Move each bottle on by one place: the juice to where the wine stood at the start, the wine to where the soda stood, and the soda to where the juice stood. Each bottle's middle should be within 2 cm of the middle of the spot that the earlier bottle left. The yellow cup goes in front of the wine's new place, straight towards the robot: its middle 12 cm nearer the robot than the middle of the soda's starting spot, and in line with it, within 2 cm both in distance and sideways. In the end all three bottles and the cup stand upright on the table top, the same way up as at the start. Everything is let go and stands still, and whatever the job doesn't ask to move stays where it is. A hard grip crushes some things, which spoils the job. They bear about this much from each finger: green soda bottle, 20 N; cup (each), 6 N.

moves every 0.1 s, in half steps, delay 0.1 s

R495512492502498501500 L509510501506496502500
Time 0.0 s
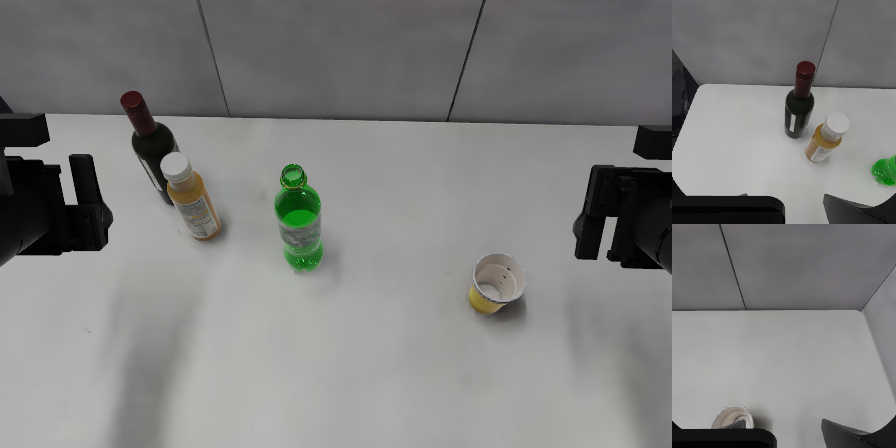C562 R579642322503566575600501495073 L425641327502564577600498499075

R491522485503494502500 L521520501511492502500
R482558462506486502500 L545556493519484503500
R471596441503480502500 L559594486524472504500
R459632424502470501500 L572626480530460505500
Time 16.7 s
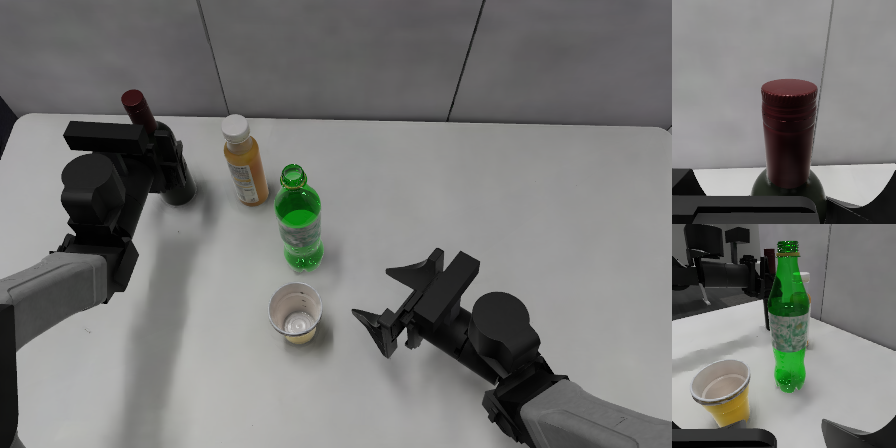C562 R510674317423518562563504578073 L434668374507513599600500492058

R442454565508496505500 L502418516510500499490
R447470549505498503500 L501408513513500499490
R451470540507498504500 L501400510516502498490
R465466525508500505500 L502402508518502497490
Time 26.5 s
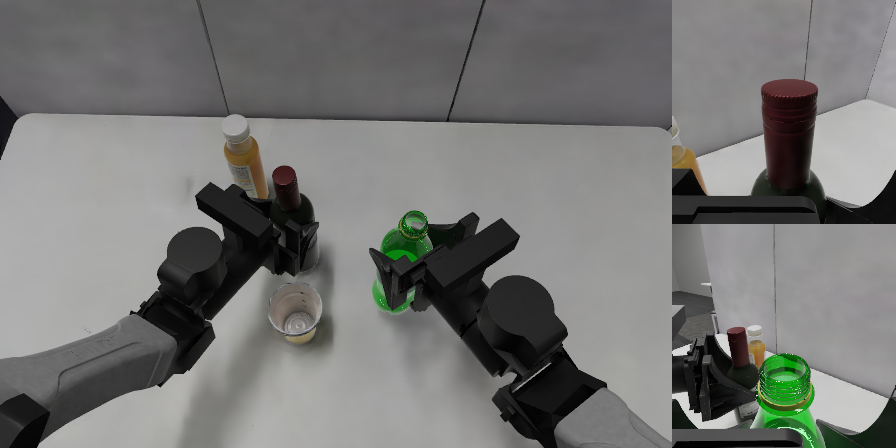C562 R517651323445511583583502555060 L488667342558512581581498442058

R499506502 L511506505
L511506505
L511506505
L510504506
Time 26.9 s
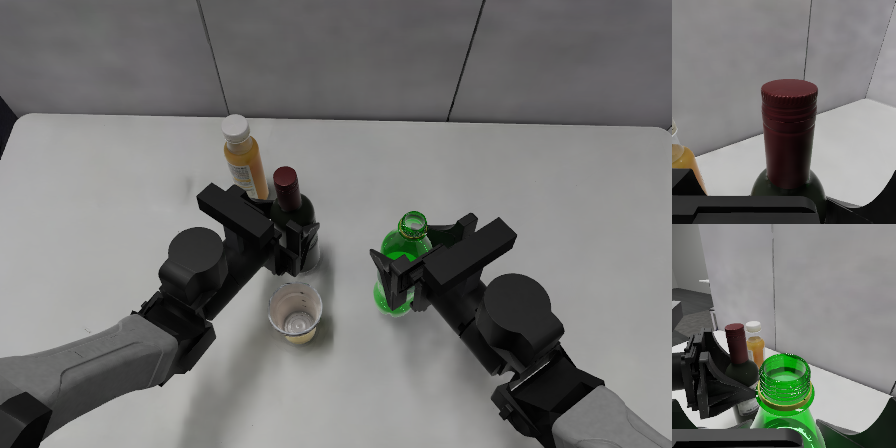C562 R517652323445512583584502555060 L489668342558512581581498442058

L506502506
L505500508
L504500505
hold
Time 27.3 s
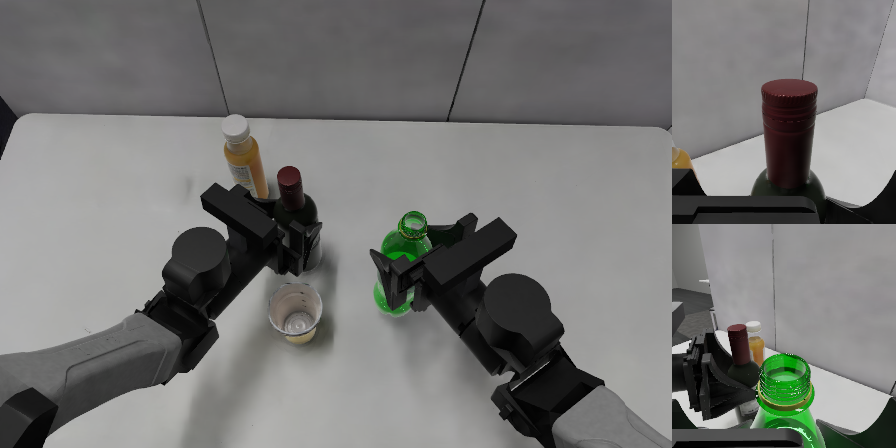C562 R517652323445512583584502555060 L490668342558511580581499441058

hold
hold
hold
hold
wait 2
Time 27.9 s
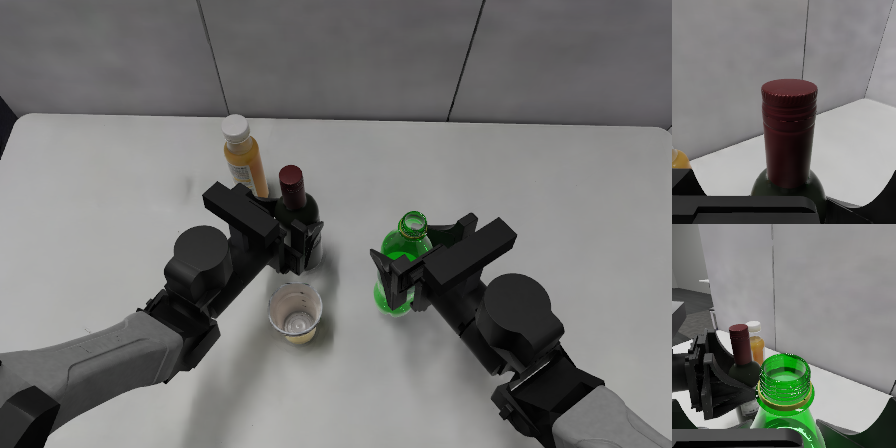C562 R517652323445512583584502555060 L490668342558512580581499441058

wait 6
L497500501500500500517
L497500501500500500517
L498502499500500500513
L492526490493500503500
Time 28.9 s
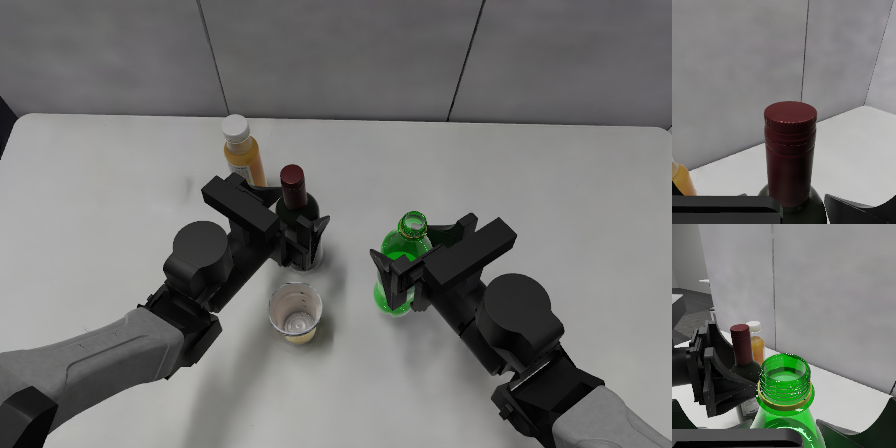C562 R517652323445512583584502555060 L491664344559508581581499441075

L491534487492500505500
L490534489492500505500
L491532487492500505500
L484528478492500505500
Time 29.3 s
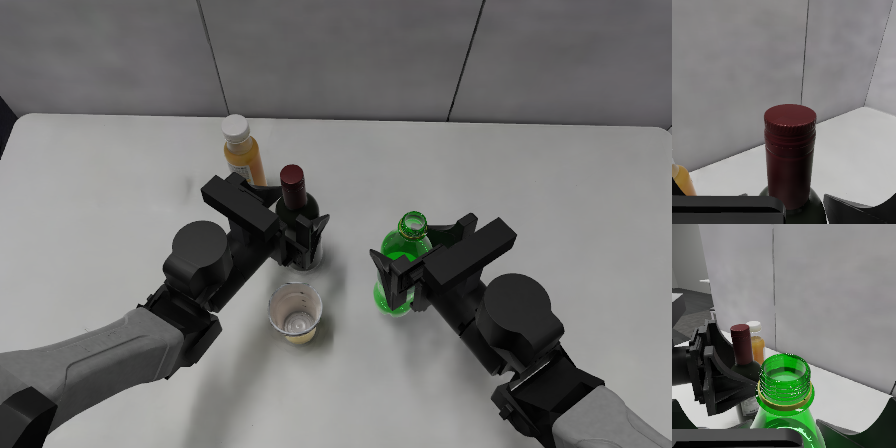C562 R517652323445512583583502555060 L491665344559508581581499441074

L479520470493500503500
L465506451
L455496437
L441490440
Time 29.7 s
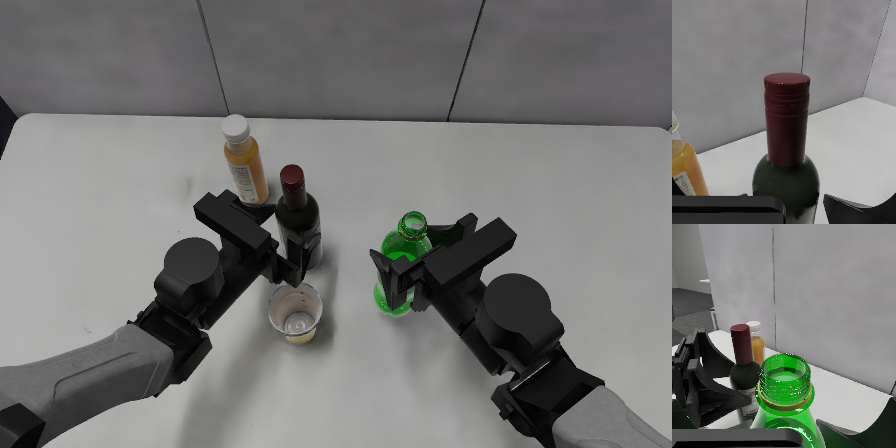C562 R517652323445512583583502555060 L488668339558512580581499441074

L432488454501502498500
L413492487
L404496509500504500500
L399516542499502502500
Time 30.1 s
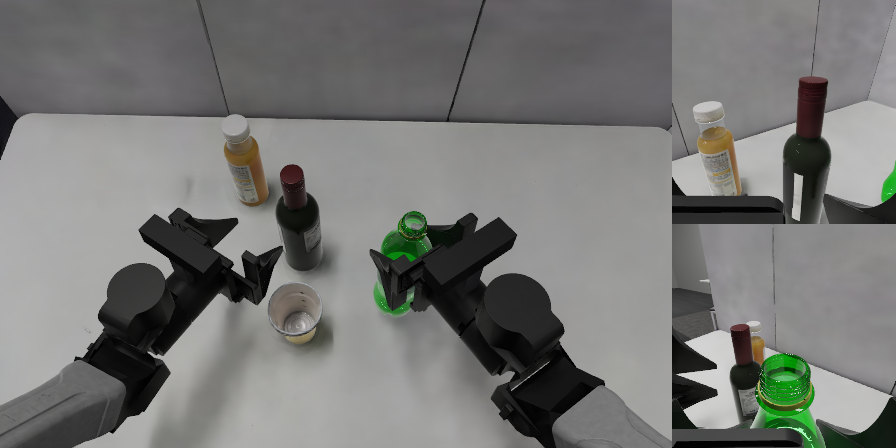C562 R517652323445512583583502555060 L472664333555509583584499445074

L406532558499500502500
L433544564499502502500
L459544567499502502500
L499514571504504500500
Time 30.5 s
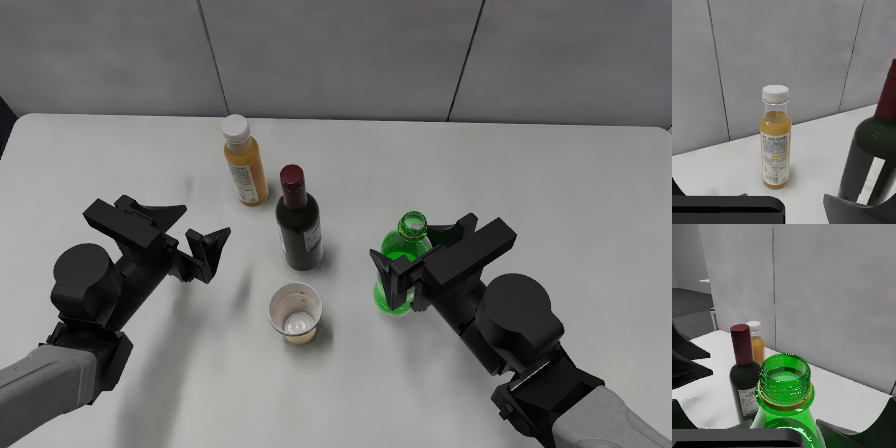C562 R517652323445512583583502555060 L454671342548511587587497452074

L522496576506504502500
L530488567506506502500
L530488560506504502500
L524496537
